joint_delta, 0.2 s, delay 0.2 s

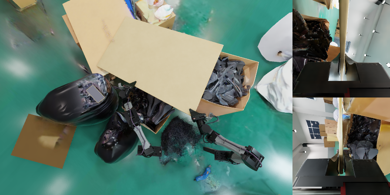R joints 55 99 49 36 39 88, 344 24 636, 95 25 -19, -13 -23 -96, 10. L joints 30 159 101 52 49 -101, 602 500 489, 94 -32 -7, 15 23 96, 10. Camera 172 360 1719, 23 2 -97, 6 -100 -1

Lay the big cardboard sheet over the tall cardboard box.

R483451460494490497490 L483454435524482499490
